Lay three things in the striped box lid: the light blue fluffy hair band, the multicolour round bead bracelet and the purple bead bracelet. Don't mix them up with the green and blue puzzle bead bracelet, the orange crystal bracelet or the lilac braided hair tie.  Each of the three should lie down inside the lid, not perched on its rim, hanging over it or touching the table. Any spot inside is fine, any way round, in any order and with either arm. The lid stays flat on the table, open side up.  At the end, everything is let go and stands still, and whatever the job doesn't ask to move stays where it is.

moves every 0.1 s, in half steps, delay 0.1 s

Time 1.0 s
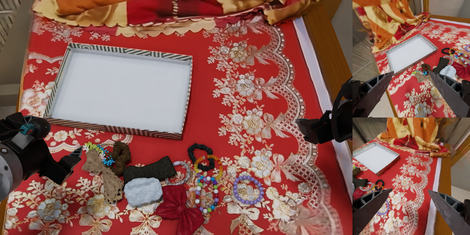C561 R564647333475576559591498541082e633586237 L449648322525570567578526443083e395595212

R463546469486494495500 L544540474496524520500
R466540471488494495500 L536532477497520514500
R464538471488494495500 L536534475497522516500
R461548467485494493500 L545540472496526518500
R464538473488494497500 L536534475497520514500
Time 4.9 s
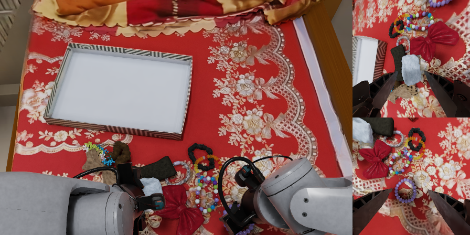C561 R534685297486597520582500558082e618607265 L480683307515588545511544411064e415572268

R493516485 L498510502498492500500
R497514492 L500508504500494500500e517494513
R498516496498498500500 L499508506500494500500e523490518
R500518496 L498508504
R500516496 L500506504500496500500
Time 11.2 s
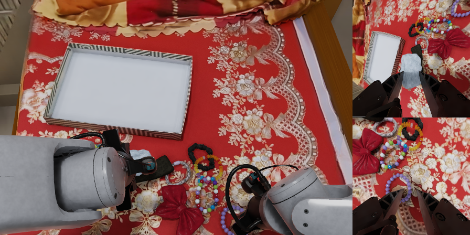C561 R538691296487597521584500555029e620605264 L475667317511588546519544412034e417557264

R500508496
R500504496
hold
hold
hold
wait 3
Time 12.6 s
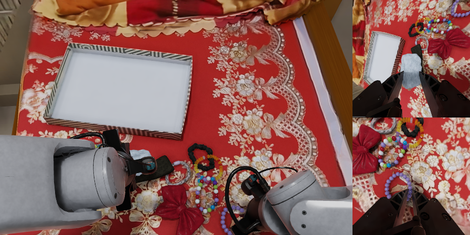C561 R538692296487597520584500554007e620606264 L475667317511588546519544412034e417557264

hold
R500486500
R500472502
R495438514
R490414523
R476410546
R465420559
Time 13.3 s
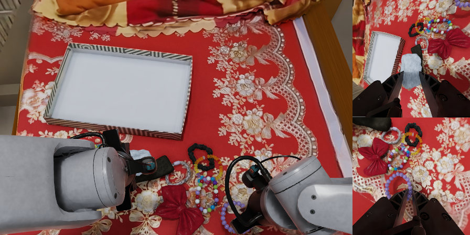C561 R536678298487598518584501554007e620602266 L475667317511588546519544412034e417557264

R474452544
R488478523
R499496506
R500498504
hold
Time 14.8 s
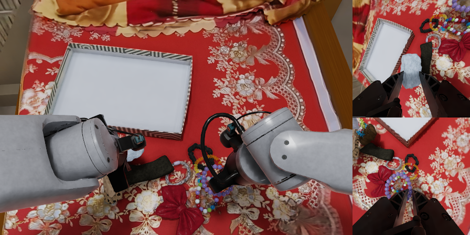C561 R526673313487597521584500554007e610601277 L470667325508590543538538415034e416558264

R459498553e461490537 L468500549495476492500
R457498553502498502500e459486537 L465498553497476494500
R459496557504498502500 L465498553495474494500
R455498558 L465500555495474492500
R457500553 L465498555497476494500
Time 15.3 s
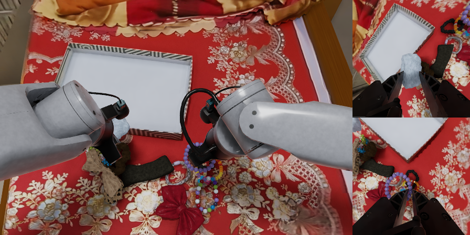C561 R517673326486596523584500554007e600600285 L462667336505591540557530424034e416561265

R455498552502500502500 L465500553495476494500
R453498556e447482530 L465500557495474494500
R455498554502500502500e447478530 L465500555495476494500
R457496559 L467500553495476494500
R455498558504500500500 L465500555495474492500
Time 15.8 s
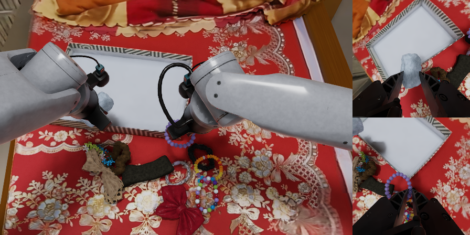C561 R507673340485596524584500554007e588599292 L453667349503593536574522437034e419564270

R455498552 L467500553497476494500
R456502550502498502500e442482519 L468510551495476494500
R453504556e434478518 L470520550493474491500e541520536
R461502555504500500500 L470522544495476494500e541518534
R462520545 L473534536494474496500
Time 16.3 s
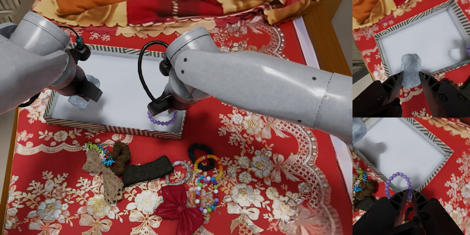C561 R497673354484595526584500554007e573597296 L445670361503595531588513454034e425569276

R467538537 L482544527495472494500
R474542526500500502500e446500501 L486542519495478494500
R481540512e462496501 L495536512495480494500e534524521
R493534509 L499532508495480494500e534518521
R496530506 L496530504496484498500
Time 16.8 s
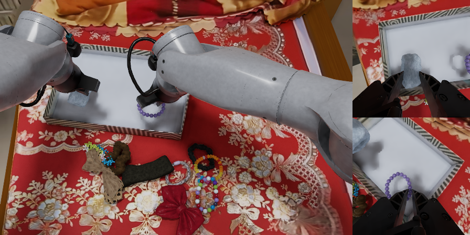C561 R491681362482594528584500554007e561598297 L442678367503596527596504474034e432577282

R494530499 L494526501496484498500
R496520498 L498516500496490498500
R498518496500500502500 L504512502498494498500e523502510
R498518498e496492502 L504512502498494498500e525498510
R500520496e492492501 L496512502498494502500
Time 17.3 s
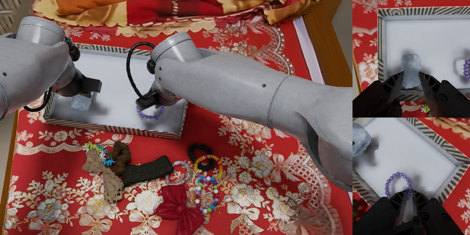C561 R490686363482594528584501554007e558599296 L442683367503597525599501484034e436580284

R502512502 L498510502500494500500
R498512502 L500514500498494498500
R500516500 L502514500498492498500
R500514496 L502508500e519500508
R498508496 L504504500e517494508
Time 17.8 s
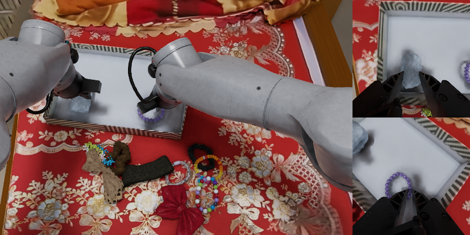C561 R490689363482594528584500554007e557599296 L441686367503597524599500490034e438582285

R498504496
R498504496
R498504496
R500504498
R500504498
R500504498
R500504496
R500504496
R500502498
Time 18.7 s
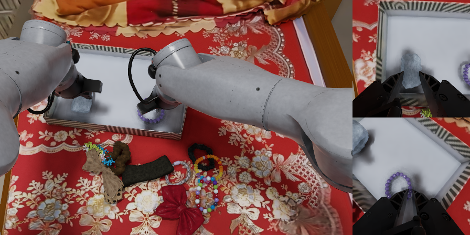C561 R490689363482594528584500554007e557600296 L441686367502597524599500490034e440582286

R500502498
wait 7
R502500500502500500521 L500498500500500500536
R500498500502500500521 L500496500500500500536
R500498500500500500514 L500496500500500500524
L500496500500500500505
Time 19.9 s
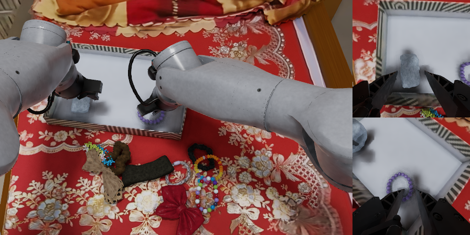C561 R490690363482594529584500554026e557600296 L441686367502597524599500490067e440581286

hold
hold
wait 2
R498476500500500500540 L498486500
R500456500500500500540 L498472500
R509428493502506500537 L500456502
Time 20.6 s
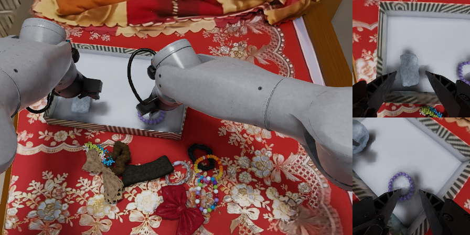C561 R490687362482594528584501554050e559598296 L441684367502597524599500490069e440580286

R518414481500512500518 L500450502
R525436464500514500507 L496448500
R534464453500516500500 L490450497e503454492
R537484443498514498500e554474497 L490456495e506458495
R539490445498514498500e551478494 L484456495
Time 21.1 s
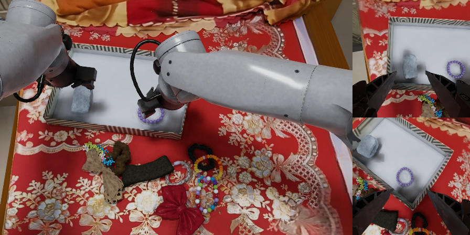C561 R495674353485595528590501544077e570591297 L440673366503597523600500490069e439571284

R541496443498516498500 L483458491
R541502441498516500500 L479458488
R539502441498516500500 L475462484
R541502439496516498500 L471466482
R539502439496514498500 L469470481
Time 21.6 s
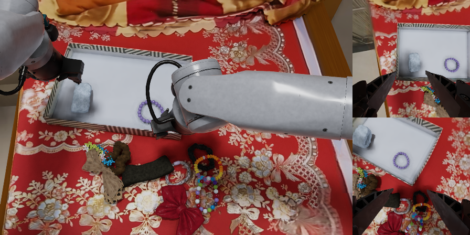C561 R504674336490596528596501529077e582589295 L434662362502597524599500490069e436561280

R539502439498514498500 L469470481e493470483
R539504437498516498500 L469472481e495470484
R537504439498516500500 L467474483
R537510439496516500500 L471476484
R540516435494518497500 L473478484
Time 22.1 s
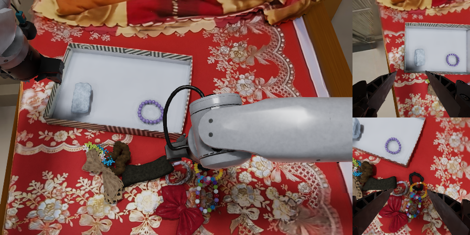C561 R512674323494596528599501517077e590589292 L428657358502597524599500490069e433556276

R535516443496516498500 L479480486
R528518452496514500500 L483484489
R523520462496512500500 L485486491e504484494
R521520468496512498500 L487488491e508486497
R516516475498510498500e500494500 L489490493
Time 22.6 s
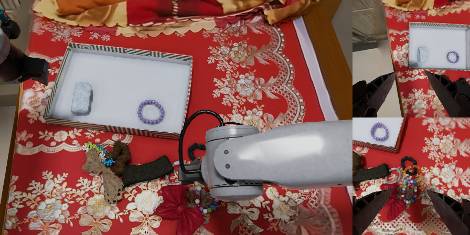C561 R518677312498597526600501503077e594591290 L423652355503597524600500490069e431552273

R511512483e498488502 L494494497
R507508491500504498500 L494494497
R505508492 L492494497
R507510489498504500500 L492494497
R507512487498504500500 L494496496e510492501
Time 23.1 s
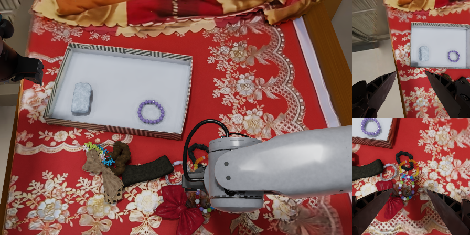C561 R520680308500597525600500498077e594590290 L421651354502597524599500490069e431550272

R509512489498506500500e496492502 L494496496e512490501
R507512489e494490503 L492494495
R504504494 L496494498
hold
hold
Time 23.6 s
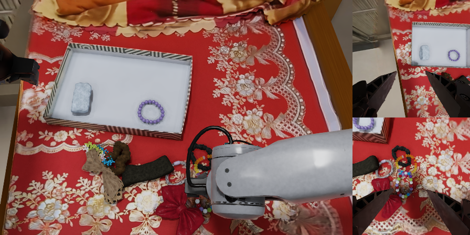C561 R522682306501597523600500495077e594590290 L420650353502597524600500490069e432549271

hold
hold
R502516500500502500460
R502528500500502500460
R504534496500502498464
R502528496500502498483
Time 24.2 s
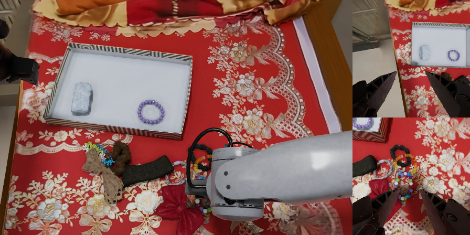C561 R522685306501597525600500494040e593591290 L420650353502597524599500490069e432549271

R500522496498500500494
R500520498
R502518498
R500518496
R500518496
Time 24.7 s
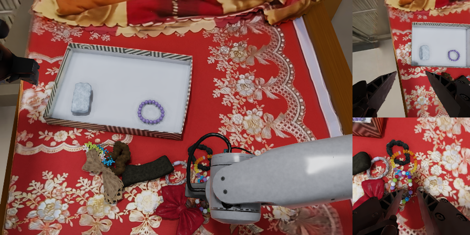C561 R522690306501597524600500494029e592593291 L420650353502597524599500490069e432549271

R500516496
R502510498
R500504498
hold
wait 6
R500500500500502500478
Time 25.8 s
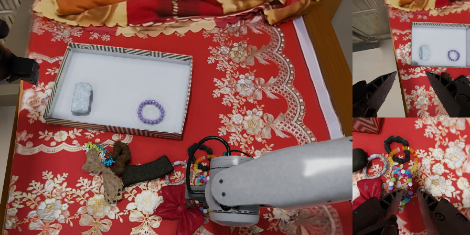C561 R522692306501597524600500494029e592594291 L420650353502597524599500490069e432549271

R500500500500502500477
R500500500500500500488
hold
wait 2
R500486500
R500472500
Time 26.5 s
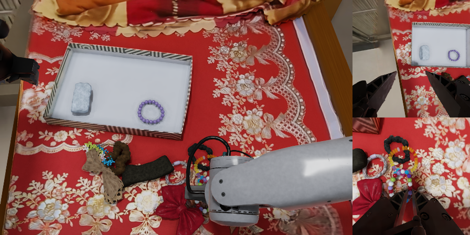C561 R522692306502597524600500493007e592594291 L420650353502597524599500490069e432549271

R497438512
R494414522
R484412549
R478422564
R486454547
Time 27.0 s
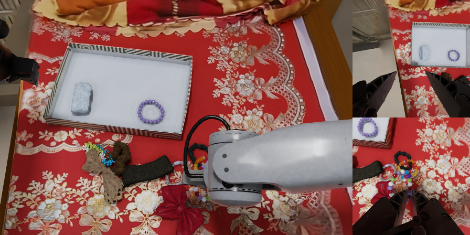C561 R520677310502597523600500494007e593587291 L420650353502597524599500490069e432549271

R494480520
hold
hold
R492498523504498500500
R484496547508494501500
R476496564510492501500
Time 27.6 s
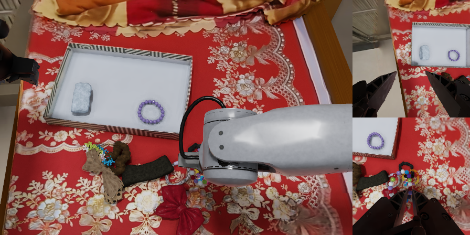C561 R518673318501597526600500496007e591585292 L420650353502597524599500490069e432549271

R474496570510492501500
R474496568510494501500
R474496568510494501500
R474496570510492501500
R474496572510492501500
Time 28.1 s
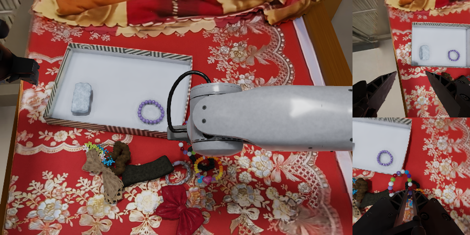C561 R512672334498594533600501502007e586585294 L420650353502597524599500490069e432549271

R482498547506496501500
R482500545506496501500
R475500556508494503500
R474500568508494503500
R482502545504496500500
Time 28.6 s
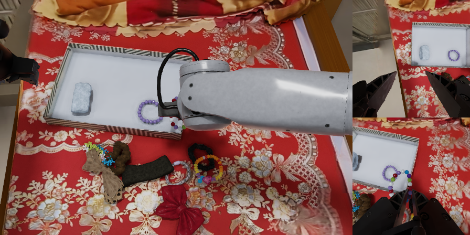C561 R507671349495592540600502507007e579585296 L420650353502597524599500490069e432549271

R482500545506496501500
R475500558508492501500
R474500568510492501500e463520505
R482502543506496501500e476518504
R480504540504496502500
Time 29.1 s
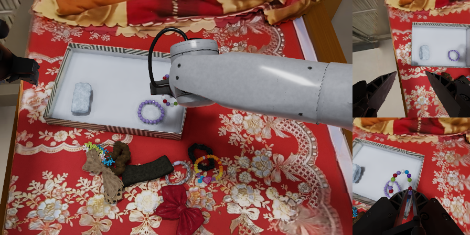C561 R502670363493589546599501513007e572588297 L420650353502597524599500490069e432549271

R475502558506494503500
R472500570510494501500
R480502542506496501500
R481516538506494501500
R479528552508492501500
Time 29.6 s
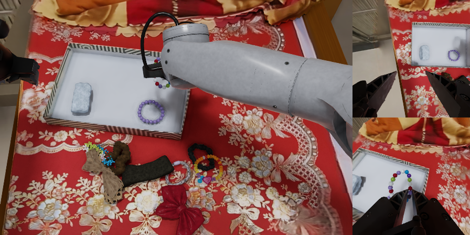C561 R497670376489586550598502518007e563591298 L420650353502597524599500490069e432549271

R479534554508494501500
R483540533508494501500
R489542515508492501500
R493542507506494501500
R497534508504496500500
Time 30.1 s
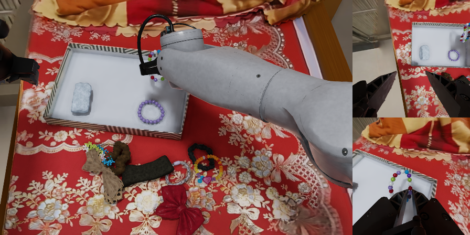C561 R494679386485581556597501525007e554597296 L420650353502597524599500490069e432549271

R496522502
R498518500502498500500
R498516500504498500500
R500520498
R498518498502496500500
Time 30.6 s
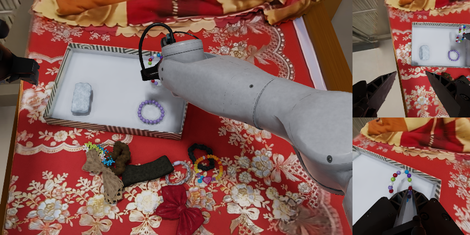C561 R493683386484580558596500526007e552600295 L420650353502597524599500490069e432549271

R498518500
R500518500502498500500
R498514498
R498508498
hold
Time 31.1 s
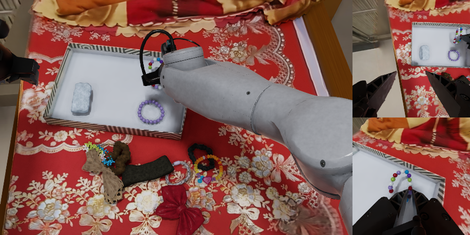C561 R493687386483579559596500528007e551603295 L420650353502597524599500490069e432549271

hold
hold
hold
R498500498500500500521
R500498500500500500521
R500488500500500500514
